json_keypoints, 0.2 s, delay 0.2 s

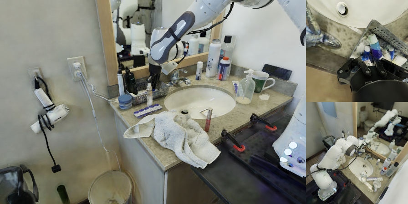R 713 109 20, 14 7 -99, -48 88 0, 37. Camera -99 622 503, 72 -46 -51, -54 -84 -1
{"arm": {"points": [696.7, 101.0, 139.0, 726.8, 84.3, 20.5, 699.5, 134.7, 20.4]}}

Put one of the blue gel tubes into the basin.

{"arm": {"points": [698.3, 103.2, 135.9, 719.6, 103.4, 17.4, 709.9, 121.0, 17.4]}}
